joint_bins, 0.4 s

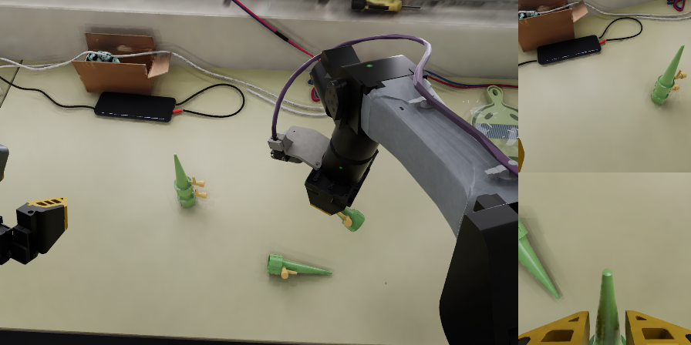R joints 20 109 90 -69 -6 -44, 339 -69 109, 0 11 -99, 90 -43 -5, 16. L joints 52 65 51 -47 57 56, 259 317 215, 82 -31 -47, -34 -94 1, 93. Camera 1 7 699, 53 4 -84, 8 -100 0

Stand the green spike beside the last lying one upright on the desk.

116 106 87 179 86 132 2 128 128 128 128 128 128 255
